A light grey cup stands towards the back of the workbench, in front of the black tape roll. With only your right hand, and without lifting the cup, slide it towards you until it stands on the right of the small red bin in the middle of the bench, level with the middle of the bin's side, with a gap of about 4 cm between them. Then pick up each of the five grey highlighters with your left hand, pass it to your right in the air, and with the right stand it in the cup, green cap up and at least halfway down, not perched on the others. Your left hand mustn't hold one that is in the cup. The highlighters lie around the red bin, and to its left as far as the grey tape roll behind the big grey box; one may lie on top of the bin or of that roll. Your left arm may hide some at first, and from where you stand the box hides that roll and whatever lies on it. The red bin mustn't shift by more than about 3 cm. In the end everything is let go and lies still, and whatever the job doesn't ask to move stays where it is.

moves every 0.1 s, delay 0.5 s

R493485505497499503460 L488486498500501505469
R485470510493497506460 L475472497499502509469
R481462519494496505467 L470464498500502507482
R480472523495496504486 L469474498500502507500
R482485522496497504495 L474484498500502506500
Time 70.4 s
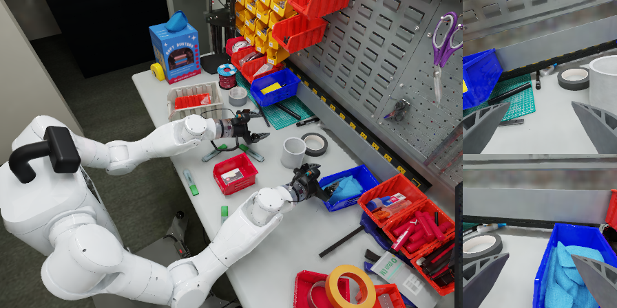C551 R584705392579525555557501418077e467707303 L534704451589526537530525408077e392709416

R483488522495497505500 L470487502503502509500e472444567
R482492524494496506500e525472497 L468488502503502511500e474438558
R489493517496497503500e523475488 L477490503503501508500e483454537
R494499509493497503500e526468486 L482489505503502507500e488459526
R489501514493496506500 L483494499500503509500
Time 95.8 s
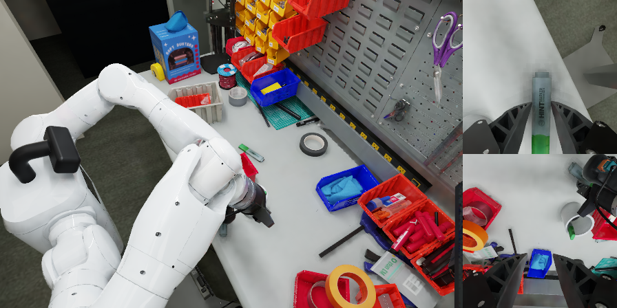C551 R518665337538589525448498585031e454612251 L492720355510598482401510501025e424622410

R492500516503496502500 L498485512500517491490
R492499516504496502500 L499486513501517491490
R491500515504497503500 L498487513501516490490
R491500515503497503500 L498487513501516490490
R492500516503497502500 L497487514502516491490
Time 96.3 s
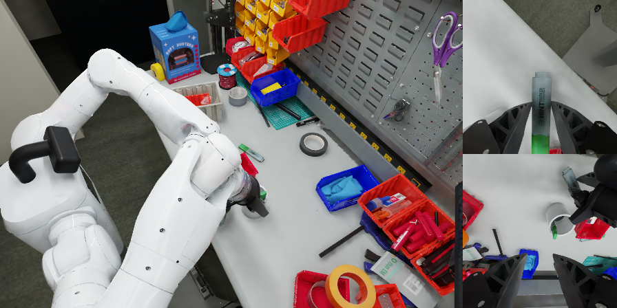C551 R514665345532589533443491582031e456613252 L492713360518595477409526533025e417617419

R492500516504497502500e509506502 L498487514502516490490e483502518
R491501515504496503500e510508501 L499488513502516490490e482504519
R490501516504496503500 L498488511502516490490
R491500516503497502500 L498488512502516490490
R492500515503497502500 L498488513503515489490
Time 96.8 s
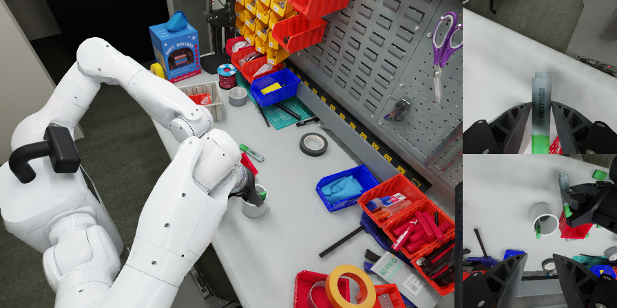C551 R510664353527588540439483577031e459613254 L491706367527592472429539559025e408615428

R492500515504496502500 L498488514503515489490
R492500515504497502500 L496489513503516490490
R491501515504497502500 L498489515504515489490
R491501515503496502500 L498489513504514489490
R491501515503496503500 L498489512503514489490
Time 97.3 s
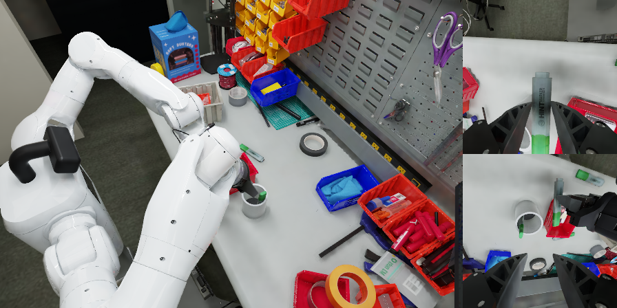C551 R505664361521586547435476572031e462615255 L491700374536588467459546579025e398616436

R492501516504497502500e509507503 L498489513504515488490
R492501515504497502500e509508503 L497490513504514488490
R490501515504497502500 L497490512504513489490
R491501516504497502500 L498490513505513489490
R491502516504496502500 L498489513505514488490
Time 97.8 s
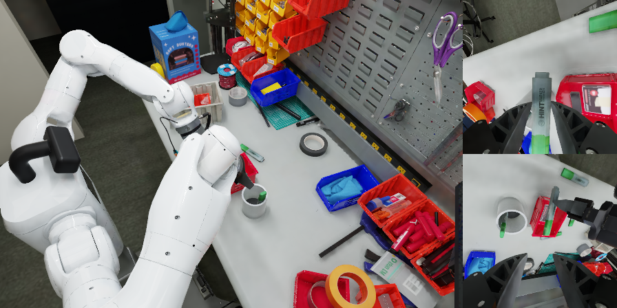C551 R501664368515583554432469566031e464616256 L490695381543582463493544589025e388619443

R492502514504497502500 L498491512505513488490
R493502512504497502500 L498493510505512488490
R495501507502498501500 L498496505502507493490
R496501505502498502500 L499496504503507493490
R496501507503497502500 L500495505506511489490e488500501
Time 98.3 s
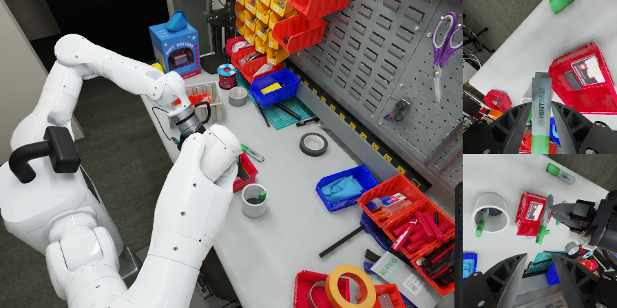C551 R497664376509579561430462560031e467618258 L489690388550576458527532591025e379626449

R498502504502498501500 L499496504503507493490e490496500
R497501504503498501500 L498497506504507493490
R496501506504498502500 L500495506507510488490
R496503506504497502500 L499496507507511487490
R497503506504497502500 L498497506507512487490
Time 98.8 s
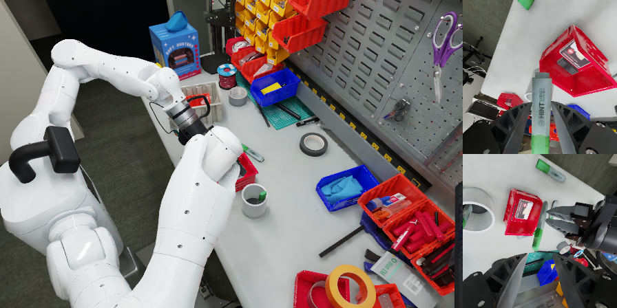C551 R495664381504576565428457555031e469619259 L489687391555570455548518586025e373631452

R497503504502498502500 L499499504504506493490
R499502501
hold
hold
hold
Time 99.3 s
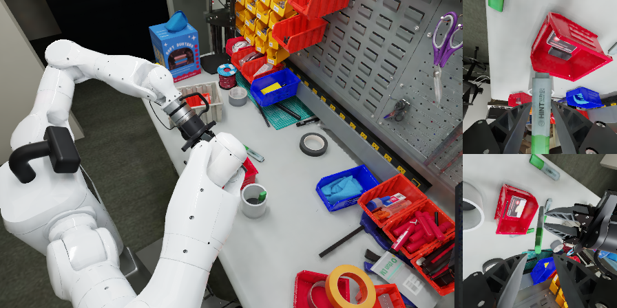C551 R494665384500571570427452549031e471622258 L489685394560564452565496576025e368632452

R499507507500500499500
R500513513
R498517514500500500500
R499516514
R498510508500500500468
R498504502500500500468
R499501500500500500483
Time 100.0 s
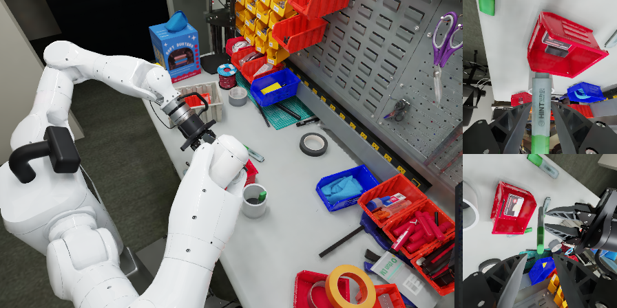C551 R494667386500571571427452548031e472623259 L489685394560564452565495576025e366632452

R499500500500500500490
R499500500500500500490 L500499500500500500523
R499500500500500500490 L500499500500500500523
R505499493499501500490 L500498513500500500518
R510497486497503499490 L499497525
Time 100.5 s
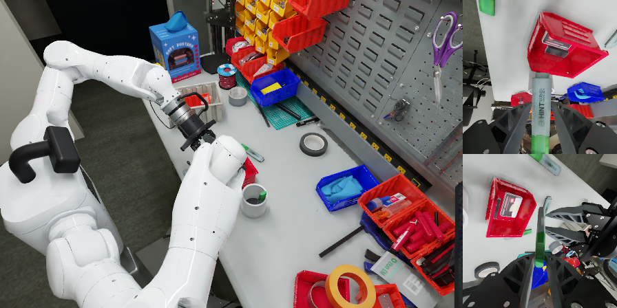C551 R494671390501571571427452548011e473622262 L489685394560564452565495576025e366632452

R512495485497504499490 L508503533502499501500
R511495487497504499490 L515510532503499502500
R511496488496505499490 L517514531503499503500
R507497493498503499490 L510510519
R507497493498502498490 L511511517502500502500
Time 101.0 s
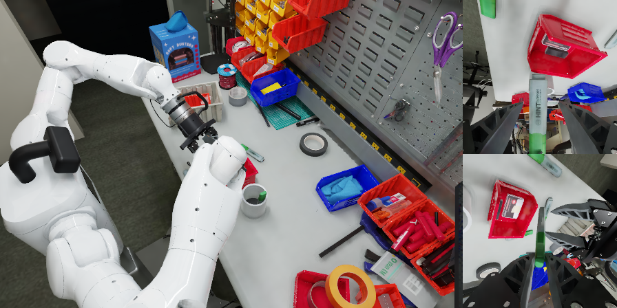C551 R495672387502572569427454551010e473622261 L488685398560564451566496575046e367632452

R509497490496503499490 L516516521
R510495489496504499490 L519520528502499502500
R508497493498503499490 L511514518502499502500
R508497492498503499490 L512513516502500502500
R510497489496504498490 L517517520503500503500
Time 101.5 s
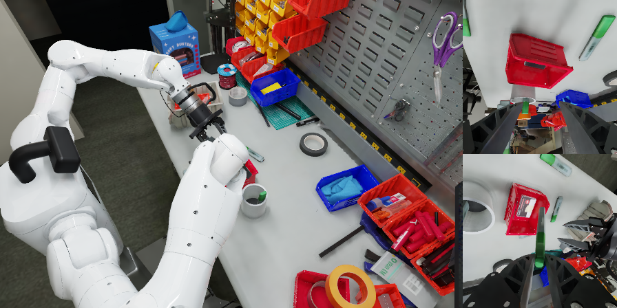C551 R500670382508576565430458558010e471621260 L494689411558568454566494575046e371632452

R511495489496504498490 L517520523503499503500
R512495487496505498490 L516519520503500503500
R515495485495507498490 L516520520503500504500
R510496490497504498490 L511513512502500503500
R510496490497504498490 L509511510503499503500
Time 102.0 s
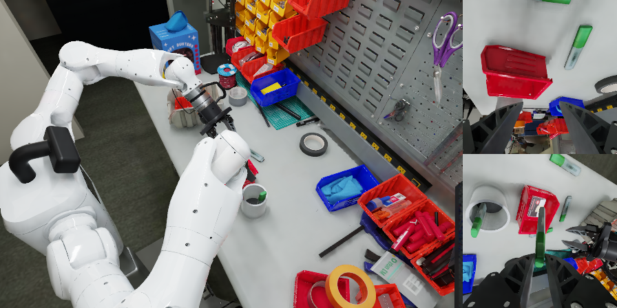C551 R504669377513579559433463564010e470619260 L503696422556571458566494575046e380633451

R512496487496506498490 L509512511504500503500
R509496491497504498490 L506510507503500502500
R507497493497505498490 L505508506503500502500
R508498492496506497490 L505509507503500503500
R506497494497504498490 L503507505502500503500
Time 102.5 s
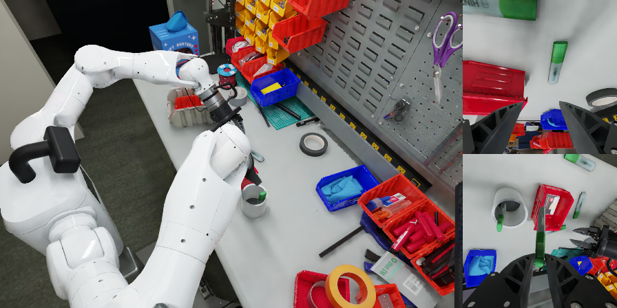C551 R509667371520583552438470572010e468615261 L509703430552576461566493575046e391634448

R504499495497504498490 L502507504503500503500
R506499494496506497490 L503506504504500503500
R503499496497504498490 L503504502502500502500
R504499496497504498490 L502504503503500503500
R505499494496506497490 L502507504504500504500
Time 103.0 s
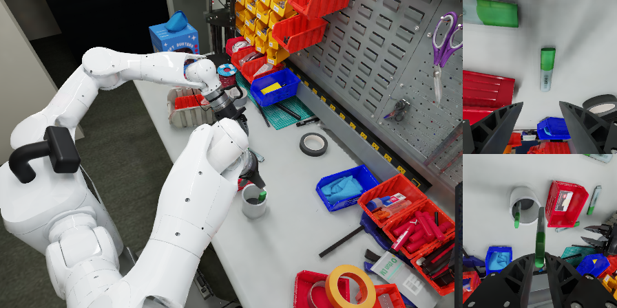C551 R513666367527585545443477579010e466611262 L512707433549580465566492575046e397634445

R503499496497504497490 L502504502502500502500
R503500497497504497490 L502504502503500502500
R505501495496506497490 L502507503504500503500
R502501496498504498490 L501505500502500502500
Re501502499 L500502501
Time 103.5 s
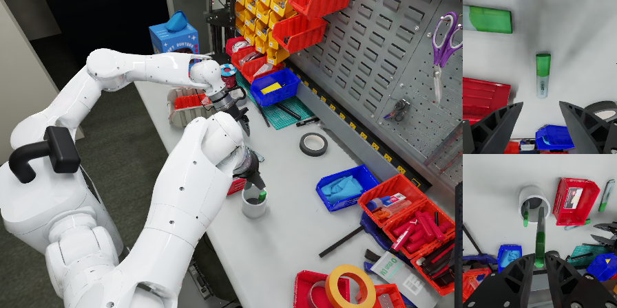C551 R516666365535586536450484585010e464608265 L514709434545584469567492574046e401634443

L499502502
hold
hold
hold
R501515500 L502507500
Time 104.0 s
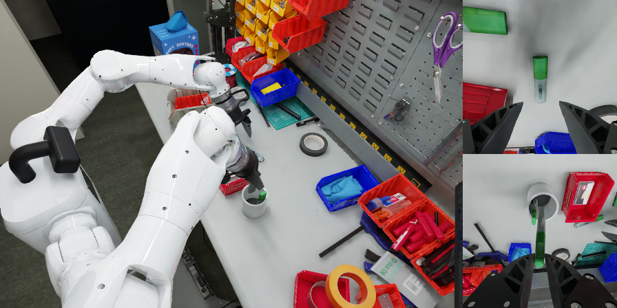C551 R517666363540586531455489589010e463605267 L515711434543586472567491574046e404633441

R503530500498500499490 L504513498
R500529499 L503513497
R499529500 L503513497
R501533500 L505514498
R499530498499501501490 L504512497
R498530499 L504513497
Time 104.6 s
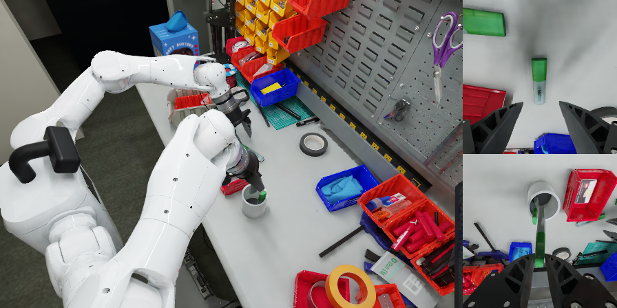C551 R518671363542586530455490589010e464607266 L515713434543586472566491574046e405635441

R499534500 L505515497
R498527498e510512500 L503512497
R498522498e509511500 L503511497500501501489
R499521501 L505512497500501500489
R497516500500500501514 L502510498500500500460
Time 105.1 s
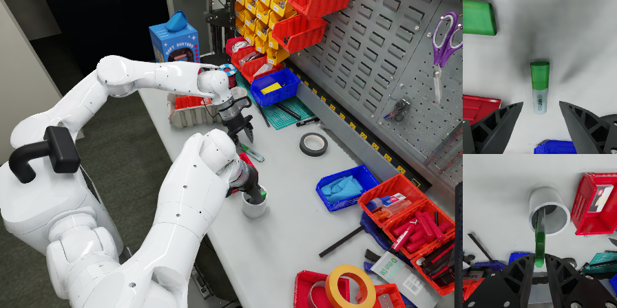C551 R519684364543585530456491589010e468610267 L517719433543586472566491574046e408638439

R498507499499500501509 L500505500501500500465
R500501500500500500505 L500501500501500500477
L500501500500500500478
R500490502 L498490501500500501478
R499479505 L497480501
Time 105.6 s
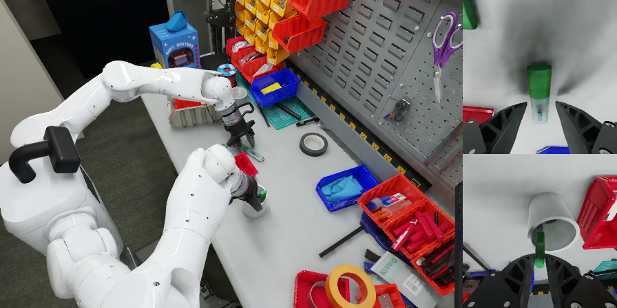C551 R518696363542586529456492589013e472614267 L519725432542586472567491574024e410641438

R500473510503500499500 L500473502498493502490
R500476513507501498500 L500473502496486504490
R499481514508501497513 L501477501495484504490
R498485514508500497513 L501481500495483504490
R497487515508500498507 L501484500495483504490
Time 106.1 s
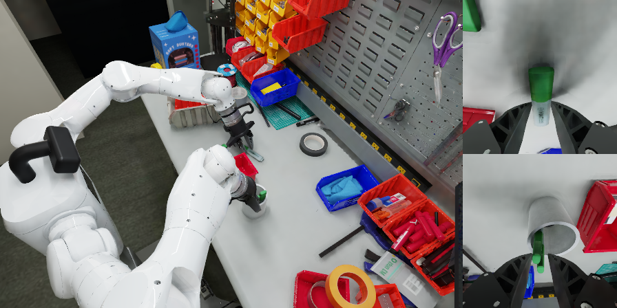C551 R518693364541587528456491589019e471614267 L518722432541587472567492574024e410640438

R497487515508501498500 L501484499495484504490
R497488516508501498500 L501484499495484503490
R497489516508500498500e503507497 L501484499495483503490
R497490516508500498500e504507497 L501484499494483504490e500489497
R495493517508501499500 L501485498494484503490e501487495
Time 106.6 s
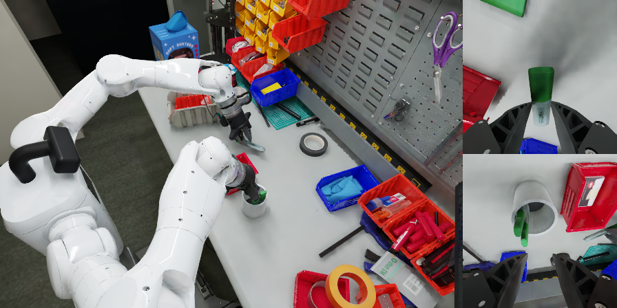C551 R517684371545581539457481588031e470613266 L518713433541588477542505591024e408635438

R495493517508500499500 L500485504497484504490
R496494517508500498500 L499486501496483504490
R497494517508500498500 L501485504497483503490
R496495517507500499500 L500485504497484503490
R496495517507500499500 L500485503496483503490
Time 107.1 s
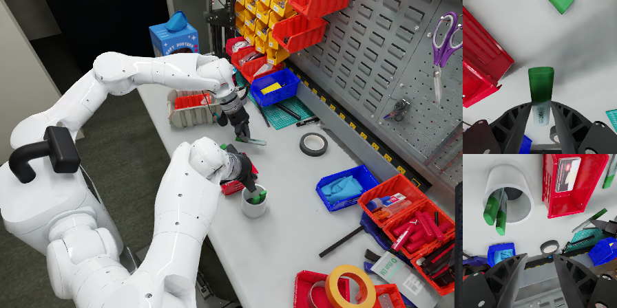C551 R516679379548572549458470586031e471615265 L518706433542589480510517598024e408632438

R496496518508500499500 L500485503496483503490
R496496518508500499500 L501485503497483503490e503480484
R496497517507500499500 L501485503497483503490e503481484
R496497517507500498500 L500484505497483502490
R496497518508500498500 L501485505496483502490
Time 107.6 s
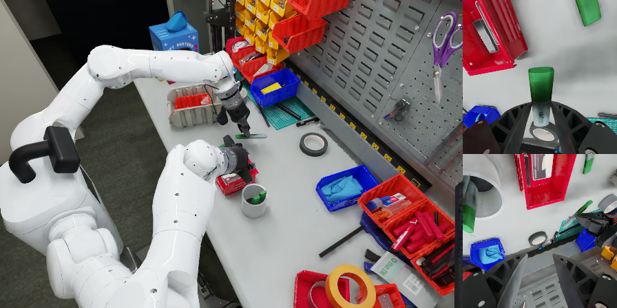C551 R515675388551563559457459580031e472616267 L518699433541590484477527593024e409624433

R495498518508500499500 L500485503496483502490
R496498518507500499500 L501485502497482502490
R496498518507499499500 L501485502496482502490
R497498518507499499500e509507510 L502485500496483501490
R497499518508500499500e510507511 L501485502496483501490e499498500
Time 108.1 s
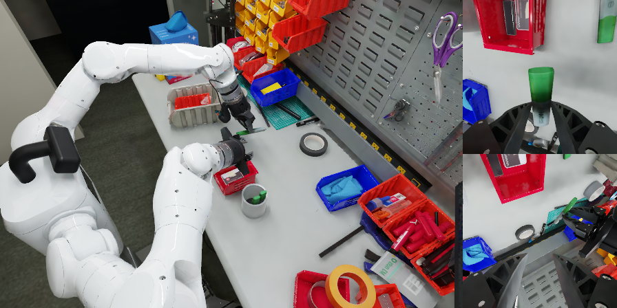C551 R514672397553551567457448574031e475616270 L518693433541591489447534578024e410617427

R497499519508500500500 L501485500496483501490e499499500
R497500516507499499500 L502485498494483500490
R499499513507499499500 L501487499495484500490
R499502507504500500500 L502490499497490500490
R500501506505500500500 L502491498497490500490
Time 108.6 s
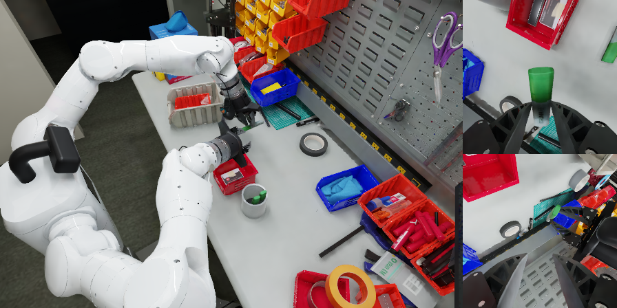C551 R513670407554539574456438565031e478617275 L517686434540592496423536553024e411614424

R500499508507500499500 L501491499496485500490
R500502505504500500500 L501493499498490500490
R498502505504499499500 L501492499498490499490
R499499507507499499500 L501492499496485499490
R499504504504500500500 L500494499497491500490
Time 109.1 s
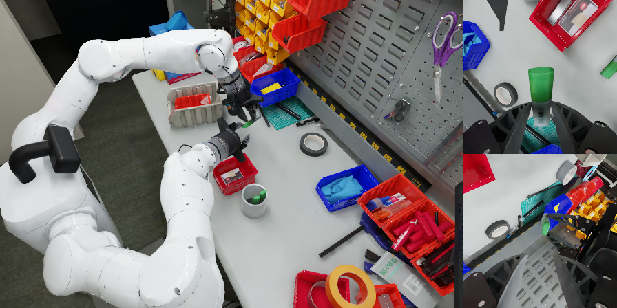C551 R512669413554530579454432557031e481620280 L518681434540592498412539528024e411613423

R501504504504500500500 L501493499497490500490
R501501506506499499500 L502492499495484500490
R501503504504499500500 L501494499497491500490
R501503501 L501496499
hold
